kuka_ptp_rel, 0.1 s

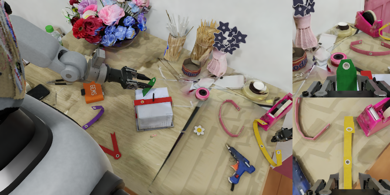R joints 46 33 -113 76 69 -36 -38, 529 -438 114, 18 15 -97, 64 -77 0, 31. L joints 146 32 -65 -115 -80 -16 -9, 481 64 164, 57 -69 -44, -77 -64 0, 34. Camera -14 -225 848, 50 31 -81, 52 -85 0

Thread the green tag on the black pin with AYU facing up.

R: GRIP(32.5)
L: PTP_REL {A1 -0.89, A2 0.28, A3 0.06, A4 -0.36, A5 -0.78, A6 1.84, A7 -0.19}
L: GRIP(30.1)
